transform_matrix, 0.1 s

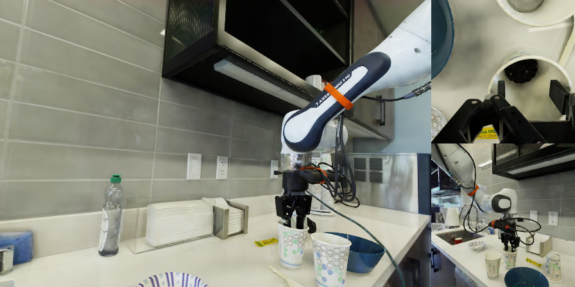R 558 -70 108, 0 -2 -100, 16 99 -2, 51. Camera 235 532 289, 76 -65 8, -65 -75 7
matrix: -0.988 0.156 0.000 0.558 0.156 0.988 -0.018 -0.070 -0.003 -0.018 -1.000 0.108; gripper: 0.051

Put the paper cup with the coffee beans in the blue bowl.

matrix: -0.988 0.152 -0.007 0.562 0.152 0.988 -0.003 -0.069 0.006 -0.004 -1.000 0.090
